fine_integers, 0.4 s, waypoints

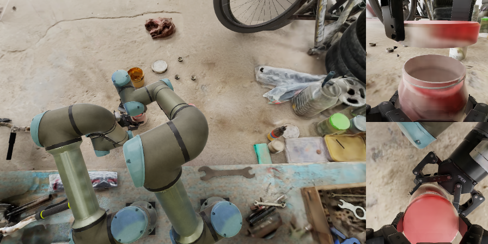R 559 217 148, 1 0 -100, 42 91 0, 79. L 560 211 54, 39 -85 -35, -91 -42 0, 85. Camera 73 -5 1132, 38 -4 -93, -5 -100 2
55859,21740,14786,6720,30627,23,7948,56000,21098,5388,18256,-11698,12702,8498

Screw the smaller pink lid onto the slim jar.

55733,21726,14000,6716,30636,-23,6250,55986,21103,5376,18260,-11709,12699,6960
